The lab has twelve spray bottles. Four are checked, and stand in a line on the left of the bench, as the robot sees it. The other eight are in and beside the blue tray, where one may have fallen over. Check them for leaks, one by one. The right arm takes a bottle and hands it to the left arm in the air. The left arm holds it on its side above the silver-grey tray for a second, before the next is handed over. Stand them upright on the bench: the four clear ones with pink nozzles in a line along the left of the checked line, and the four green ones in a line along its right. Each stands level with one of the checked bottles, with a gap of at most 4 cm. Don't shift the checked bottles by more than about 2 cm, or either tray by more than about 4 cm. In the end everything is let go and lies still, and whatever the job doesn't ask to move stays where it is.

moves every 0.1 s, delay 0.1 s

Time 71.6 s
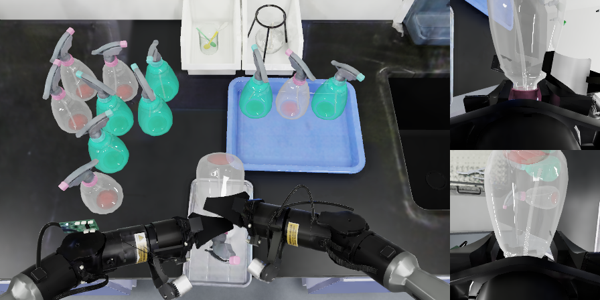C564 R496656295410533529535594500063 L502656287590532528534406500031

R500498500501500500522 L500498497
L501497497
L501496497
L501497498
L500498499
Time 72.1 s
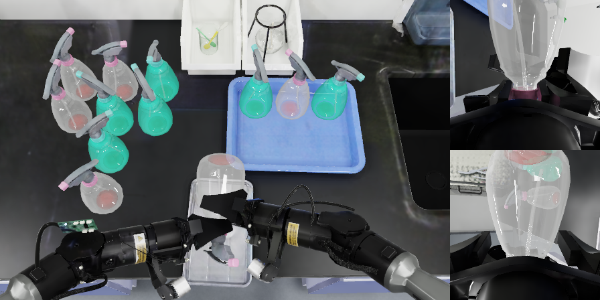C564 R496655295410532529534594501086 L502656286591533527534406498031

R512496497
R525492493
R543490493496503500500
R555492493492505500500
R553502511482511503500
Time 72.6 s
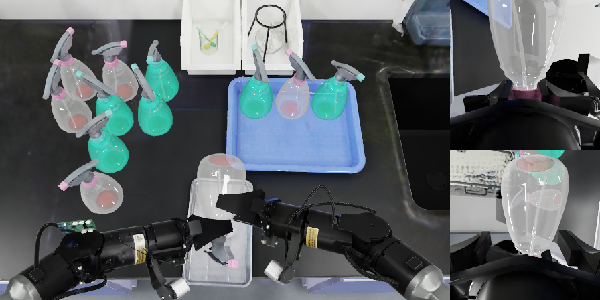C564 R505649294410530531532595502086 L502655286591532526534406498031

R546512528474516506500
R540520544469520509500
R538523553467522511500
R538524558467523513500
R538524560468523515500
